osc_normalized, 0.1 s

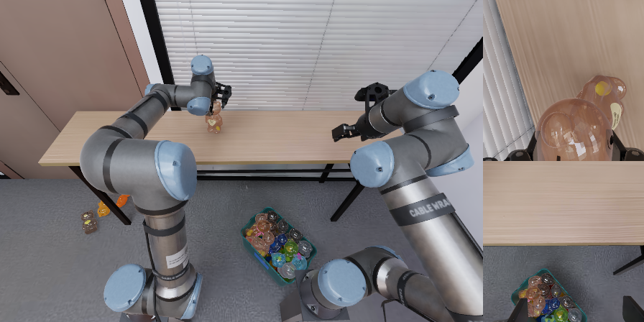R 371 -371 1072, 48 1 -88, 1 -100 0, 88. L 738 105 926, 45 -1 -89, -86 25 -44, 64. Camera -127 -4 1559, 64 -3 -77, -2 -100 2

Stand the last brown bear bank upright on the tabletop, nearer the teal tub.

[0.000, 0.000, 0.000, 0.000, 0.000, 0.000, -1.00, 0.003, -0.088, -0.014, 0.000, 0.000, 0.000, 0.45]
